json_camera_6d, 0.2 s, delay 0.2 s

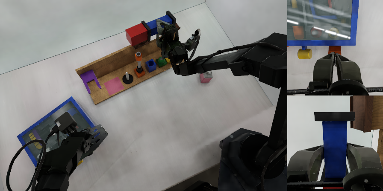R 59 -271 716, -34 -84 43, -1 46 89, 37. L -186 177 654, -8 25 96, 76 -61 22, 0. Camera 763, -1 -35 -94
{"right": {"position": [0.059, -0.271, 0.716], "rotation": [0.942, -0.295, 0.162, -0.010, 0.457, 0.890], "gripper": 0.037}, "left": {"position": [-0.186, 0.177, 0.654], "rotation": [-0.646, -0.750, 0.141, 0.759, -0.612, 0.223], "gripper": 0.000}}

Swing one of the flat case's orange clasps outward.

{"right": {"position": [0.053, -0.285, 0.712], "rotation": [0.945, -0.290, 0.149, -0.020, 0.405, 0.914], "gripper": 0.000}, "left": {"position": [-0.187, 0.177, 0.654], "rotation": [-0.646, -0.750, 0.141, 0.759, -0.612, 0.223], "gripper": 0.000}}
